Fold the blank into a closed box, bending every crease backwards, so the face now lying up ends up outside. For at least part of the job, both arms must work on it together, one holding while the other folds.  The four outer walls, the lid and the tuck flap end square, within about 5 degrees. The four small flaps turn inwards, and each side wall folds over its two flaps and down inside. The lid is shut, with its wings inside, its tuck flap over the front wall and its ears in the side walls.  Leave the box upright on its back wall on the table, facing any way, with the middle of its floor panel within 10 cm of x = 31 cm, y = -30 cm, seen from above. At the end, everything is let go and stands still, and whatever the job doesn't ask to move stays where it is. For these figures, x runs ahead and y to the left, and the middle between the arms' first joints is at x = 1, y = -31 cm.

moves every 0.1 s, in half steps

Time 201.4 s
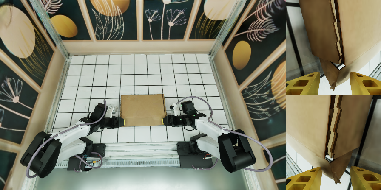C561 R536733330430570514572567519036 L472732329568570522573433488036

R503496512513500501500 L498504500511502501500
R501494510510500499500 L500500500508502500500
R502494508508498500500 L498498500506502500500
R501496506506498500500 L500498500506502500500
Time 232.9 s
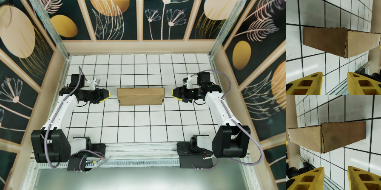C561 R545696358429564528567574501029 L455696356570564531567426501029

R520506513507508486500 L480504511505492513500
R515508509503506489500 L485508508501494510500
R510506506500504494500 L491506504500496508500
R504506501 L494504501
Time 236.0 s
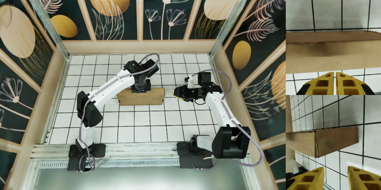C561 R547697360433567532571571501030 L502690362509597522600491500000

L471548493493494522506
L476554494495496520500
L481542497496496516500
L486536502499498513500
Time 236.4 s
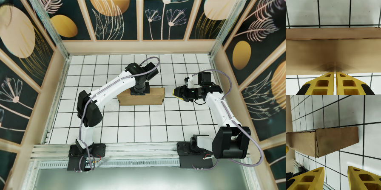C561 R547697360433567532571571501030 L499695361503598519600496501000

L489530507501498510500
L489530507501498510500
L490530509501498510500
L488528511501498510500
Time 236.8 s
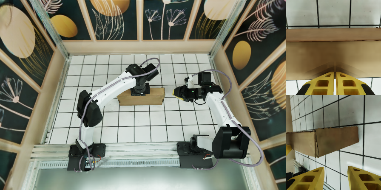C561 R547697360433567532571571500030 L500697361504598519600496501000

L487524514501498510500
L485524514501498510500
L485524514499498513500
L486524512499498513500
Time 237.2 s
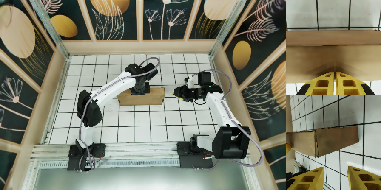C561 R547697360433567532571571500030 L500697362504598520600495501000

L486524510499500513500
L487524507499500513500
L487524507499500513500
L487524507499500513500
L487524507499500513500
L487524507499500511500
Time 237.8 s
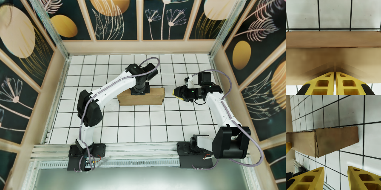C561 R547697360433567532571571500030 L499698363503598520600497502000

L491520504498500509500
L490518502498500509500
L490518502498500509500
L490518502498500509500
L490518502498498509500
L493518504498498509500
L493518504498498507500
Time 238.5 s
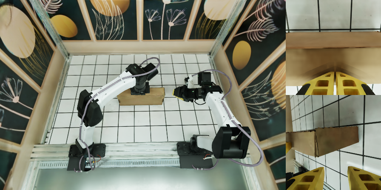C561 R547697360433567532571571500030 L499698363503598521600497501000

L493518504498498507500
L494518501498498507500
L492518500496498507500
L492518502498498507500
L493518504498498507500
L494518508496498507500
L492518510496498507500
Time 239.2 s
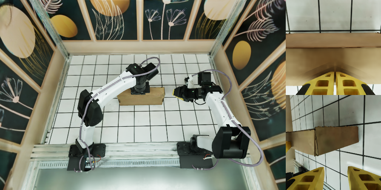C561 R547697360433567532571571500030 L499698364502598521600498501000

L493518512495498505500
L491520513495498505500
L491522513495498505500
L492522510495498505500
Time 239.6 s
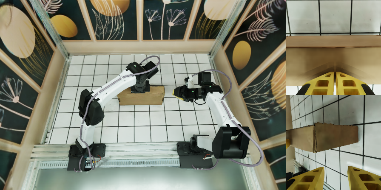C561 R547697360433567532571571500030 L499697366502598522600498501000

L493524504493500506500
L492524502493500506500
L492524502493498506500
L492524500493498506500
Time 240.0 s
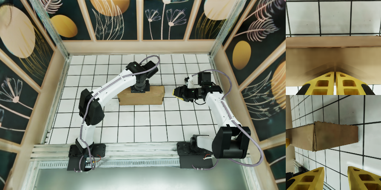C561 R547697360433567532571571500030 L499697366502597522600498501000

L494524500493498506500
L494524500493498506500
L494524500493498506500
L494524500493498506500
L494526500493498506500
L494524500493498506500
L494526500493498506500
L494526500493498506500
L493528498493498504500
L493530496493498506500
L492532494493498506500
L492534492491498506500
L492536492491498506500
L491538490491498506500
L491538490491498506500
L491538490491498506500
L492538492491498506500
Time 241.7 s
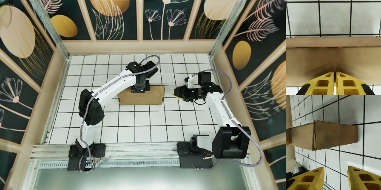C561 R547697360433567532571571500030 L499697366502597523600498501000

L492538492491498506500
L491538490491498506500
L491538490491498506500
L492538492491498506500
L492538492491498506500
L491538490491498506500
L491538490491498506500
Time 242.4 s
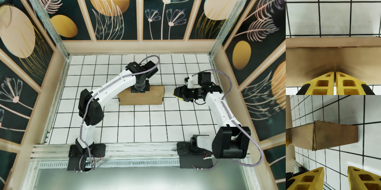C561 R547697360433567532571571500030 L499697366502597523600497501000

L492538492491498506500
L492538492491498506500
L492538492491498506500
R491492506497496486495 L492528492491498506500
R480484511491492473495 L492518494491498506500
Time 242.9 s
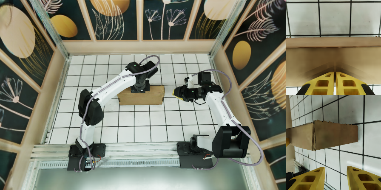C561 R547697360434569530572570500026 L499697366503597523600497501000

R476476519488490462492 L492518494491498496500
R476474519486490454492 L494516493492498485500
R485482514483492451492 L494516493491500473500
R490490509480494447492 L496516491492500467500
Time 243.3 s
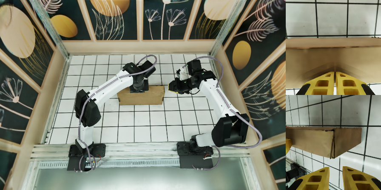C561 R539691365444580520582557504015 L499697367510597524599489501000

R484504502483498459493 L498514492491500465500
R475516498488502470494 L500514492491502463500
R468522496493506479495 L502512491492502463500
R462518506498506486495 L502512491493502465500
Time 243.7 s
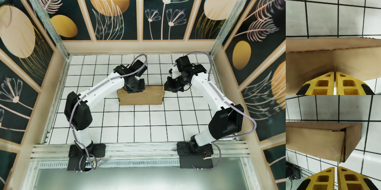C561 R533693364453587512588547503001 L499697367528593524596471502000

R472508513503506489500 L503512489494502475500
R485506520508506492500 L503512487492504485500
R494506524511506493500 L500514485492504494500
R496508524511506493500 L500514484491504496500
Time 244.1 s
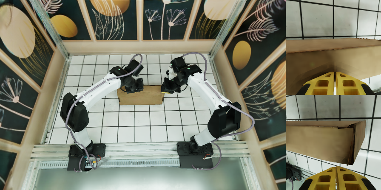C561 R530695364455588511589546501000 L499697368534591524593464502000

R497516519509504494500 L501516481491504496500
R496522516509502494500 L501516481491504498500
R497528513506502492500 L501516479491504498500
R499532511506502492500 L501518479491504498500
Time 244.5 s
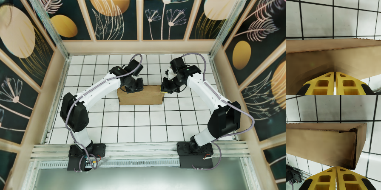C561 R529696364454588513589546501000 L499697368535591524593464502000

R499530511506502492500 L501522479491504498500
R499532511506500492500 L502526477491504498500
R499532511506500492500 L502530477491504498500
R498538509504500493500 L504534474489504499500
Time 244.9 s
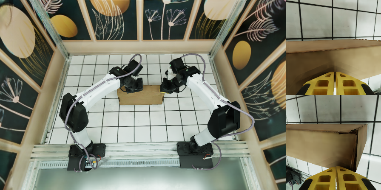C561 R529697365454588514589546501000 L499696368536590526593463502000

R498542507504500493500 L504538474490504501500
R498542507504500491500 L503538472488504501500
R500542506502500491500 L503538470486504502500
R500542506501500489500 L501538471486504503500
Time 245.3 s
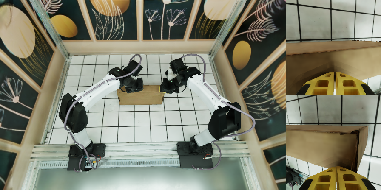C561 R529697365453587515588547502000 L499696369537589527592461501000

R501542506499500490500 L500538469485504504500
R501542504499500490500 L500538469485504504500
R501542504499500490500 L498538469485504504500
R501542504499500490500 L498538469485504504500
R501542504499500490500 L498538469485504504500
R501542504499500490500 L500538469485504504500
R501542504499500490500 L500538469485504504500
R501542504499500490500 L500538469485504504500
R501542504499500490500 L500538469485504504500
R501542504499500490500 L498538469485504504500
R500500500500500500500 L500500500500500500500
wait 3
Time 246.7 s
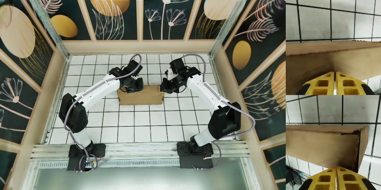C561 R529696365453587515588548502000 L499696369537589527592461501000

hold
R500488500 L501504498
R502472501 L501508496
R504458501 L502508491
R502448501 L501510487
R523466494503502505500 L502510483
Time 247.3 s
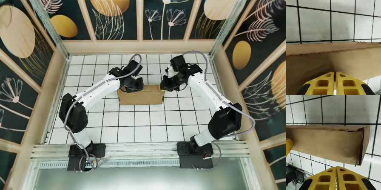C561 R528691366452586516588548502000 L499696370537589528592461501000

R544488487504504509500 L498512478
R563500480508506515500 L497512474
R564496475515504519500 L498514469
R555486482524500523500 L497514466494500501500
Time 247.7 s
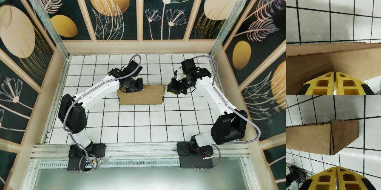C561 R539693362449584518585553493000 L499696369537588530592461501000

R548482488527498524500 L497514466494500501500
R531494494526496522510 L494500470494500501500
R515502496523494519510 L492486477494500501500
R503510497521494519517 L491472480494500501500
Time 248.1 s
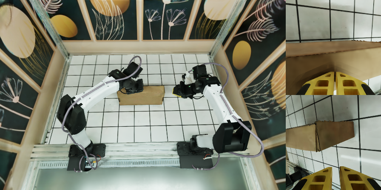C561 R546695360442578524579561493012 L499697368537588529592462500000

R502510500521494519511 L491460480
R504508501523496519515 L487458483498514500514
R505506503523496517510 L491456490505532497509
R500496506522496513505 L491460490507546496510
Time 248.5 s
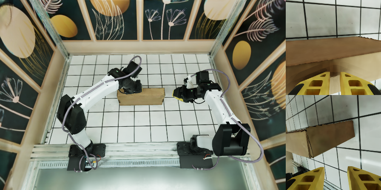C561 R548700359436572527573568492029 L495697367532591526595468495011

R496488507521494509500 L491460490509556494505
R494482508520494505500 L498456486508562492512
R497482505517494504500 L501456481508564492508
R499486504515496502500 L501458481508566492512
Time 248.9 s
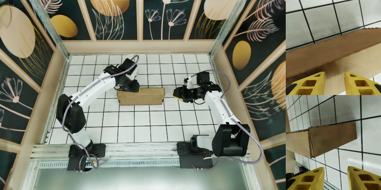C561 R547699359434570529571570495029 L491696368534592521592472471024

R499488502515496500500 L503460481506566492508
R499490502513496501500 L503460481506566490512
R499492502508496500500 L503460481506568490509
L503458479505568488513
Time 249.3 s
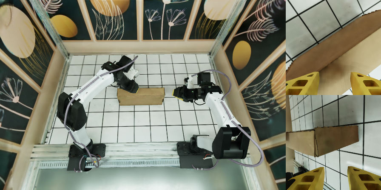C561 R547698359433567531571570500029 L488696368535593513581477446040

L503458479505568488508
L502460477505566488512
L502460475505566488508
L502460475505566488512
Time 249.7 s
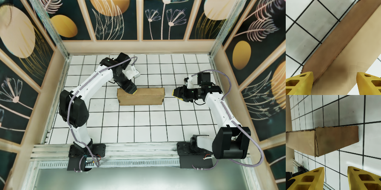C561 R547698360433567532571570501029 L485696369535593505563481424055

L502460475505566488508
L500460475503564489512
L500462475503564489509
L499462473503562489512
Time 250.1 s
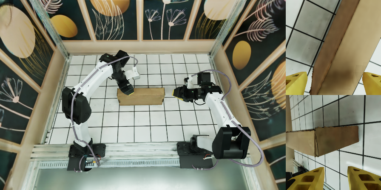C561 R547698360433567532571570501029 L482696369533594499539485409070

L499462471501560489508
L503462472499546488500
L503462472499546488509
L499464473499548488509
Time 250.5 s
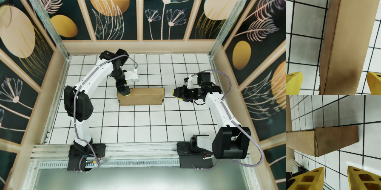C561 R547698360433567532571570501029 L480695369530595493516488402082

L504464474499538488500
L506466474497526486500
L510466473497514486500
L512466476495508487500
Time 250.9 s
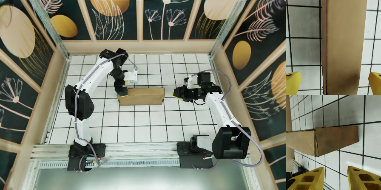C561 R547698360433567532571570501029 L479695369528595490504489401084

L513466478494504485500
L513466478494502485500
L514468482494502485500
L514472484497500488500
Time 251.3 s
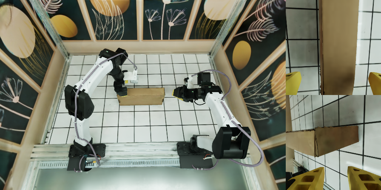C561 R547698360433567531571570501029 L480693367531594488502487401084

L512476489499500490500
L506484492500500494500
L505486495
L501488498
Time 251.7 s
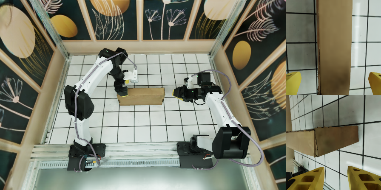C561 R547698360433567531571570501029 L481692366533593486502485401084

L500490498
L500492500
L500496500
hold
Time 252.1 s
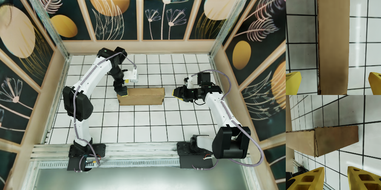C561 R547698360433567531571570501029 L481690366534593488501487401084

L500506502
L500506502
L499504502
L499504502
L499504502
L500504502
L500504502
L499504502
L504518501
L508532500
L515546500
L519546503
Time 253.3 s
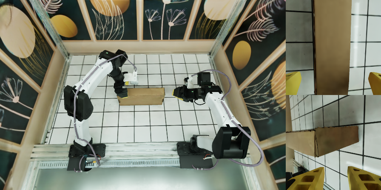C561 R547698360433567531571570501029 L481695365533593485502484401084

L524542506506500499495
L523536509508500498495
L519528510508500498500
L517522510508498498500
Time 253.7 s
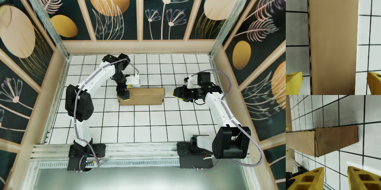C561 R547698360433567531571570501029 L483701365533593485502484401080

L515520509506498499500
L514520507
L514520505
L512520505
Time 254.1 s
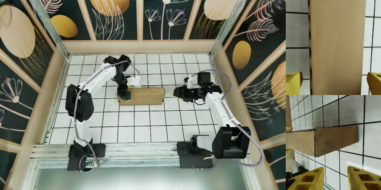C561 R547698360433567531571570501029 L484704365534593486502484401080

L510516506504500499492
L508510506504500499492
L506508507504500499485
L505508505504500499489
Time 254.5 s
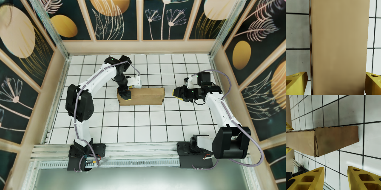C561 R547698360433567531571570501029 L485704365534593487502485401065

L505508505502500500492
L505508505
L503504505502500501495
L503504505
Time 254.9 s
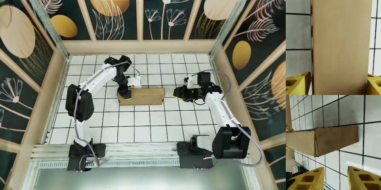C561 R547698360433567531571570501029 L485705366534593487502486401057

L501506504500502502495
L500506506
L499504504
L499504504
L500504506
L500504506
L500504506
L500504506
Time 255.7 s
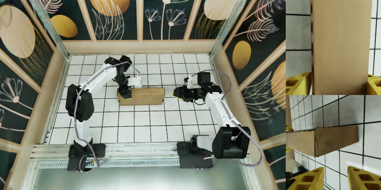C561 R547698360433567531571570501029 L485705366534593488502486401055

L500504506
L499504504
L499504502
L498504500
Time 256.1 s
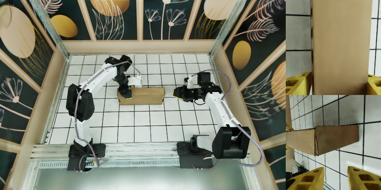C561 R547698360433567531571570501029 L485704367534593488502487401055

L498504500
L498504500
L498504499
L498504499
L498504499
L498504499
L498504499
L498504499
L498504500
L498504500
hold
L500504502
L500504502500500500495
L499504504500500500495
L500504502500500500495
L500504502500500500505
L500504502
L500504502
L500504502
L500504502
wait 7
L500506502
L500508502
L500510502
L500514502
L499514504
L500514506500500500500
L500514508502500501500
L500514508
L499514511504500501500
L499514513
L500514516506500500500
L498514517508500500500
L500514516508500500500
L500514516508500500500
L500514516508500500500
L500512516508500500500
L500512516508500500500
L500512516508500500500
L500512516508500500500
L500512516508500500500
L500512516508500500500
L500512516508500500500
L500512516508500500500
L500512516508500500500
L500514516508500500500
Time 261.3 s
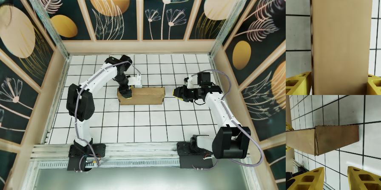C561 R547698360433567531571570501029 L485704367534593488502487401055

L501510510504500501514
L501506504502500500500
L501500496498500499500
L502482485497498497492
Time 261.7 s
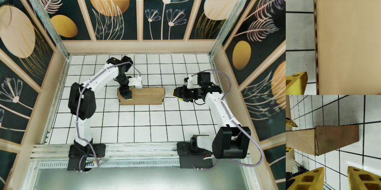C561 R547698360433567531571570501029 L485708368532594488501487401066

L502474485499498494510
L503474487499496494513
L501474487499496494509
L503474487499496494500
